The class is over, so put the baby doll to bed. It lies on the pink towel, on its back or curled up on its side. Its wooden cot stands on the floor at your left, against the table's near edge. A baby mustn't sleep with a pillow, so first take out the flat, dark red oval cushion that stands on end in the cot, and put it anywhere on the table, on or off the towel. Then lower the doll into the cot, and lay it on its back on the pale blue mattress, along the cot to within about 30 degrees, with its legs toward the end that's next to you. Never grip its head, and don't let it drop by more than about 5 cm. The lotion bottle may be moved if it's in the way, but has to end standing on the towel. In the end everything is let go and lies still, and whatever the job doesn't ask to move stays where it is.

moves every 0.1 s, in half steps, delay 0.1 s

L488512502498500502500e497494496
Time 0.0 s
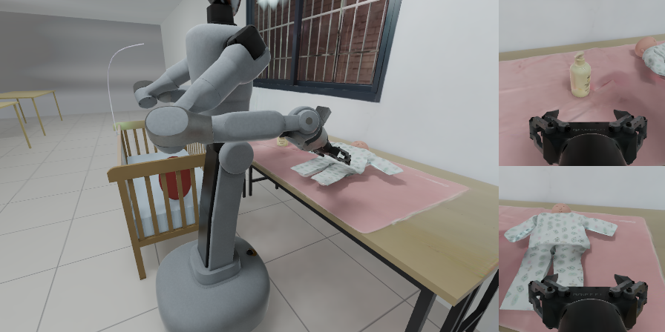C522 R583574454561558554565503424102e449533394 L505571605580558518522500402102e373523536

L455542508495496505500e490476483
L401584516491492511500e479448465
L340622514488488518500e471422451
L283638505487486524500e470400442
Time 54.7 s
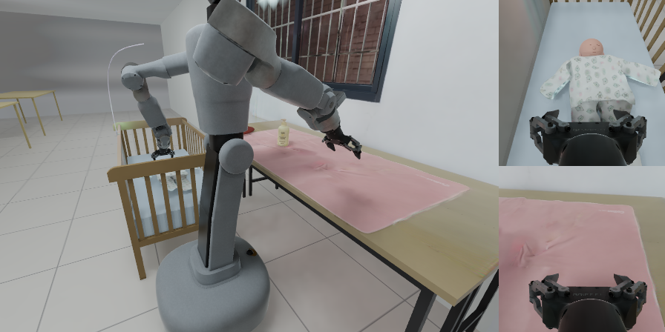C522 R592569455558571540557500418101e492488358 L351641620471580552588500548101e365502531

hold
hold
hold
hold
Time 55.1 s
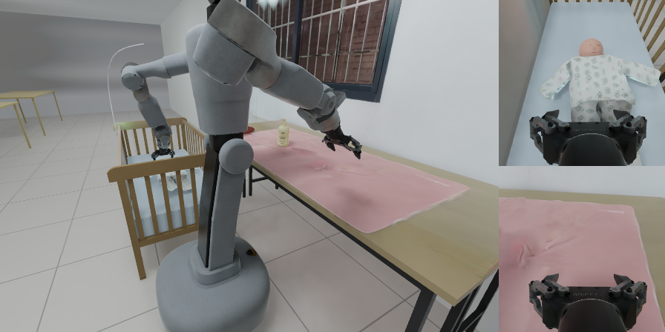C522 R592569455558571540557500418101e492488358 L351641620471580552588500548101e365502531

done
